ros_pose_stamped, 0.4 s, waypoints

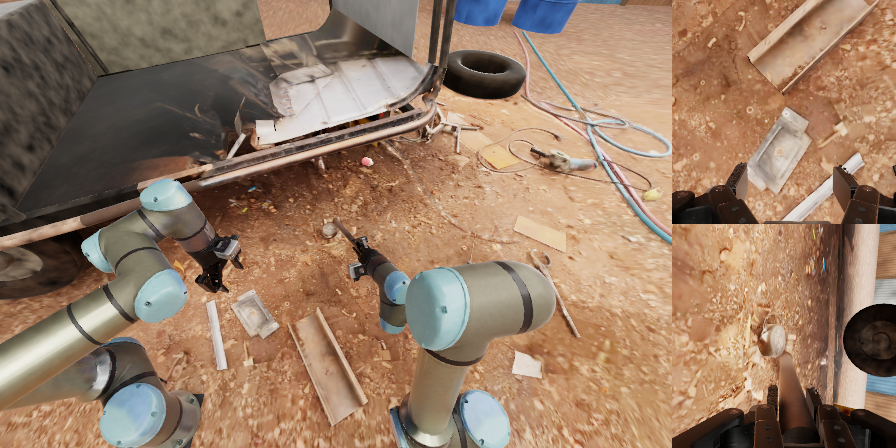R 521 -130 155, 82 32 -48, 43 20 88, 26. L 301 231 292, -5 -18 -98, -97 26 0, 71. Camera -60 -39 972, 64 -2 -77, 1 -100 3
right_pose: {position: {x: 0.5206, y: -0.1298, z: 0.1550}, orientation: {x: 0.475, y: 0.716, z: 0.419, w: 0.294}}
right_gripper: {position: 0.0261}
left_pose: {position: {x: 0.3010, y: 0.2307, z: 0.2920}, orientation: {x: 0.605, y: -0.790, z: 0.058, w: 0.076}}
left_gripper: {position: 0.0709}

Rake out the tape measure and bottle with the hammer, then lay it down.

right_pose: {position: {x: 0.5140, y: -0.1316, z: 0.1554}, orientation: {x: 0.476, y: 0.716, z: 0.418, w: 0.294}}
right_gripper: {position: 0.0000}
left_pose: {position: {x: 0.3009, y: 0.2307, z: 0.2922}, orientation: {x: 0.605, y: -0.791, z: 0.058, w: 0.075}}
left_gripper: {position: 0.0705}
